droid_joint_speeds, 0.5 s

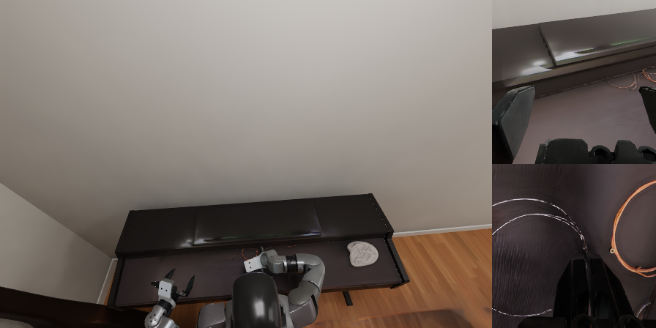R joints -58 -39 73 -26 6 65 36, 233 -33 25, 19 26 -94, 94 22 25, 1. L joints 14 19 73 -39 -18 46 -83, 166 276 184, 89 -37 -29, -38 -93 1, 81. Camera -87 17 1072, 68 -3 -73, -7 -100 -3

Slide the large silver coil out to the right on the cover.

[0.21, -0.67, -0.24, -0.23, 0.06, -0.29, 0.06, 1.00, 0.00, 0.00, 0.00, 0.00, 0.00, 0.00, 0.00, 0.00]
